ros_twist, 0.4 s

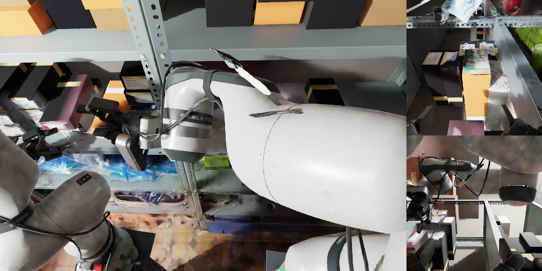R 220 304 344, 2 100 0, 0 0 100, 89. L 320 554 95, 60 -80 1, 0 -1 -100, 89. Camera -114 -64 796, 57 13 -81, 15 -99 -5

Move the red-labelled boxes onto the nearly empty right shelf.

right_twist: {linear: {x: 0.000, y: 0.000, z: 0.000}, angular: {x: 0.00, y: 0.00, z: 0.00}}
right_gripper: {position: 0.089}
left_twist: {linear: {x: 0.007, y: 0.112, z: 0.011}, angular: {x: 0.00, y: 0.00, z: -0.04}}
left_gripper: {position: 0.089}
